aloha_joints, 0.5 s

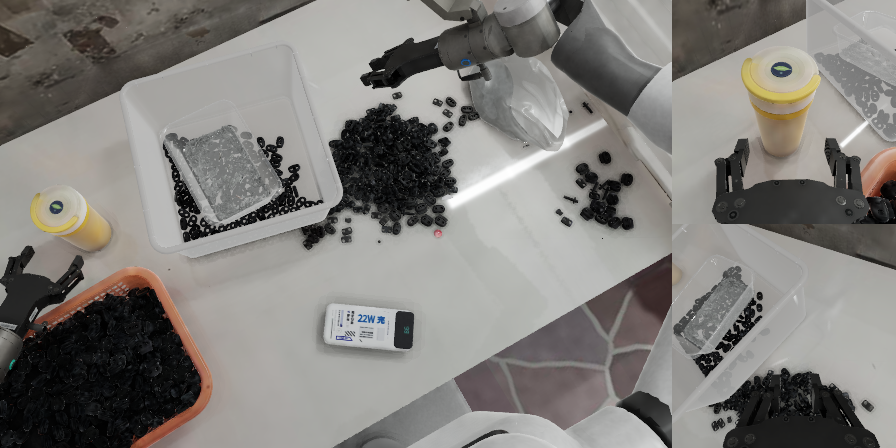R joints 80 60 -92 -77 83 36 26, 564 -264 189, 47 55 -69, 54 -80 -26, 28. L joints -50 66 79 -74 -69 -7 -27, 556 299 120, 69 -58 -44, -65 -76 0, 72. Camera 163 24 1016, 25 -14 -96, -49 -87 0
[-0.869, 1.148, 1.380, -1.287, -1.202, -0.124, -0.477, 0.99, 1.397, 1.046, -1.604, -1.337, 1.445, 0.620, 0.448, 0.38]

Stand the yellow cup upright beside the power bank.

[-0.902, 0.970, 1.382, -1.120, -1.175, -0.106, -0.472, 1.00, 1.397, 1.046, -1.604, -1.337, 1.445, 0.620, 0.448, 0.38]
